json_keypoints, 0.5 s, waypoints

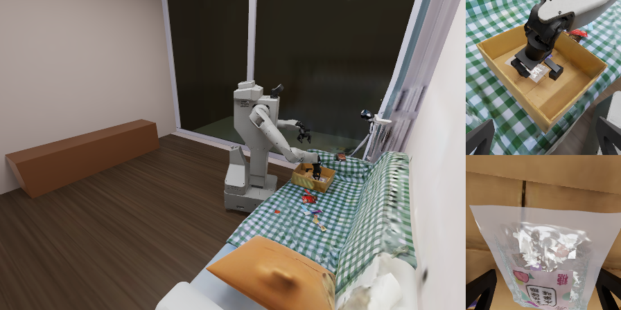R 574 -19 47, 22 -3 -97, 17 99 1, 88. L 427 193 323, 34 -75 -57, -88 -46 9, 89. Base. Camera 313 -1976 1154, -26 86 -43, 96 29 0
{"right": {"points": [547.0, -15.5, 164.0, 564.9, -72.6, 46.8, 583.0, 34.0, 47.5]}, "left": {"points": [387.0, 283.1, 390.7, 379.4, 167.6, 327.7, 475.5, 218.3, 317.5]}, "base": [0.0, 0.0, 0.000]}

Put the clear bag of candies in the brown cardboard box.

{"right": {"points": [543.0, -16.7, 163.5, 560.7, -74.7, 46.3, 579.1, 33.8, 47.0]}, "left": {"points": [387.1, 283.3, 390.9, 379.3, 167.6, 328.2, 475.4, 218.2, 317.8]}}
